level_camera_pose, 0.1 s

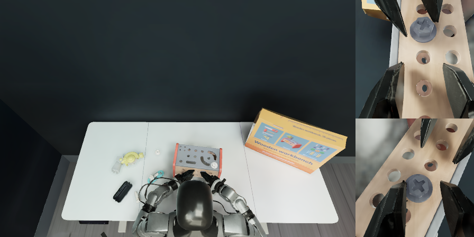R 111 1045 369, -56 47 68, -46 -86 21, 35. L 54 1050 380, 83 12 54, -3 98 -17, 39. Camera 1172, -2 82 57, 100 2 0
R528761342444547568454414521035 L514763345583512554497598483039

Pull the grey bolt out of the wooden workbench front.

R528762343445549568453415523034 L514763346583512555498598482038
